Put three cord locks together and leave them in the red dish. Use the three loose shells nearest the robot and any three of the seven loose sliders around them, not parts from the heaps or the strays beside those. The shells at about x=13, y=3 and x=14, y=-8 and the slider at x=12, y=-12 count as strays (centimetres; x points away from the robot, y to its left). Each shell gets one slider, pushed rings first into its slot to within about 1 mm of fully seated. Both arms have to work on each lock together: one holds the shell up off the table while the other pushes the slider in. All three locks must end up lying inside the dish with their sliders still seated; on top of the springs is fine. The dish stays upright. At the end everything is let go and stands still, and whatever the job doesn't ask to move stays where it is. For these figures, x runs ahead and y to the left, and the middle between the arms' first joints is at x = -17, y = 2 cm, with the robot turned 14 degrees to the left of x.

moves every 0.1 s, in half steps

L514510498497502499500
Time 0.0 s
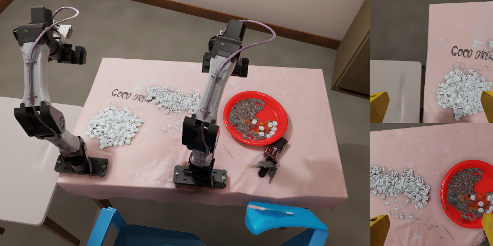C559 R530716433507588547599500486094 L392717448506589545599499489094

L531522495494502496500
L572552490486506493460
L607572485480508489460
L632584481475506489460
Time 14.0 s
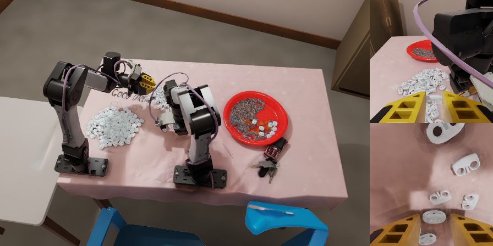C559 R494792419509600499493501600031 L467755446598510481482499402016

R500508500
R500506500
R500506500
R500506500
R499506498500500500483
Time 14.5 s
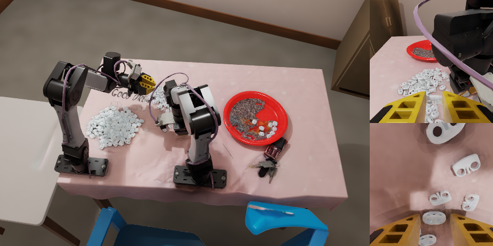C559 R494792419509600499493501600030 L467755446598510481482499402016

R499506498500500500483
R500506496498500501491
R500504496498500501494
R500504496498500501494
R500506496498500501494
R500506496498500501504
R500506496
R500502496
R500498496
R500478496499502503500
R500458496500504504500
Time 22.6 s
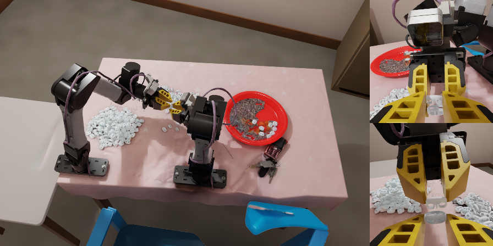C559 R482764427410510542542501591020 L483757426592509461461505408016

L498506496
L499504498
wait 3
L500504500
L499506498
L499510498
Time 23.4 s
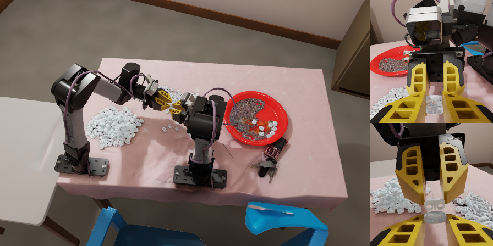C559 R482764427410510542542501591020 L482757426592509461461504408016

L500514500
L500520500
L501526502
L503534501
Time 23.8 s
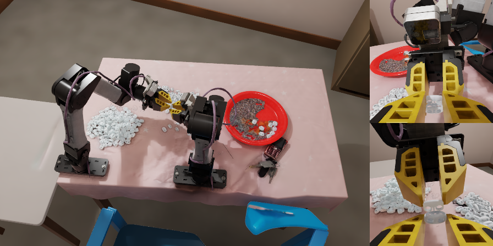C559 R482764427410510542542501591020 L482758426592509461461506408016

L503536501
L501526502
L500520500
L500512500495500502500
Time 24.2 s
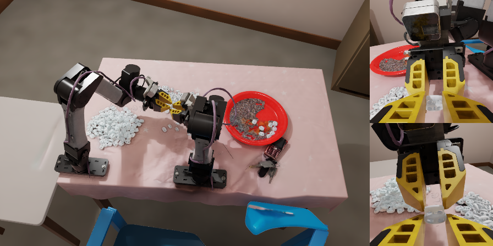C559 R482764428410510542543502590020 L483759426592509462461507408016

L500506500495500502500
L500508500495500502500
L500508500
L500508500
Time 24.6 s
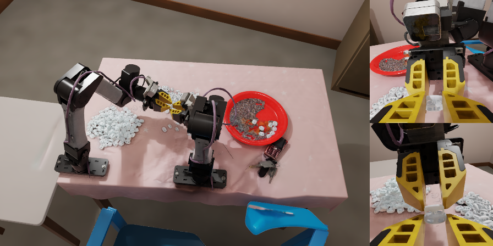C559 R482764428410510542543502590020 L483759426592509462461506408016

L500508500
L499508498
L500508500
L500508500
L500508500
L500508500
L499508498
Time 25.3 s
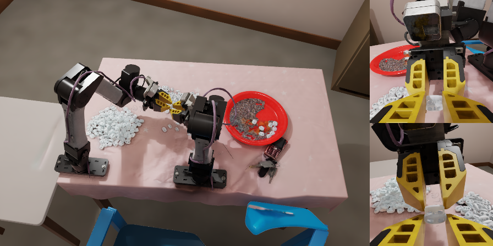C559 R482764428410510542543502590020 L483759426592509462461506408016

L499506498
L499504498
L499504498
hold
hold
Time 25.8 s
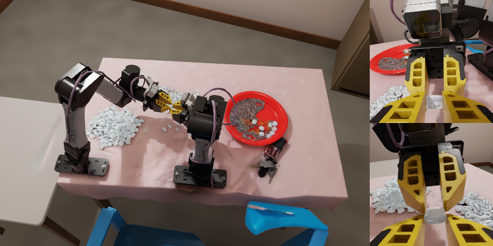C559 R482764427410510542543502590020 L483760426592509462461505408016

hold
hold
L499500498499500503515
L499498498499500503515
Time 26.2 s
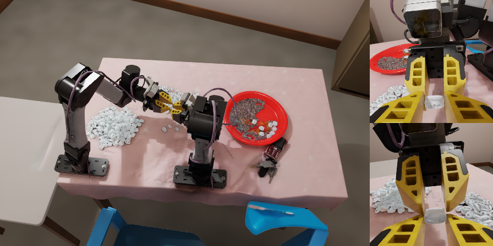C559 R482764427410510542542502591020 L483760426592509462461505408021

L500496500500500500510
R502498504 L500492500
R502498504 L503482501
R502498504 L503472501
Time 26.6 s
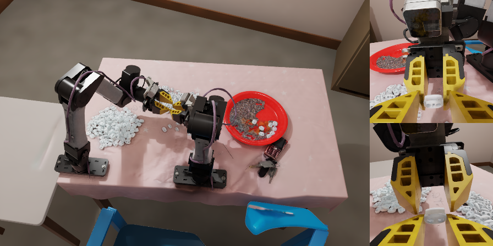C559 R482764427410510542542502591020 L482760426592509461461503408030

R502498504 L502468499
L504464500
L505466502507500497500
L504468505507498497500
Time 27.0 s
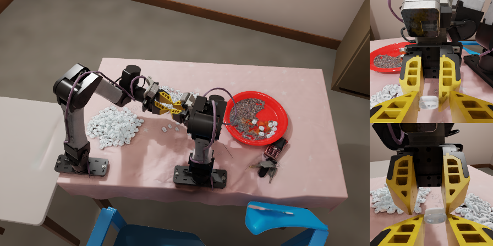C559 R482764427410509542542501591020 L482760425591510460460499408030

L505470506509498496500
L506470508510498493500
L506470508510500493500
L506470508512500492500
